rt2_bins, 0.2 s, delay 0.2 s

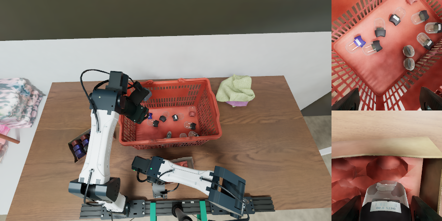R 141 82 56, 3 -2 -100, -7 100 -2, 49. L 360 147 299, 27 -37 -89, -63 -77 13, 60. Camera 46 59 916, 46 -2 -89, -3 -100 0

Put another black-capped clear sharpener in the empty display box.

0 128 128 128 128 128 128 130 128 128 128 128 128 128 88
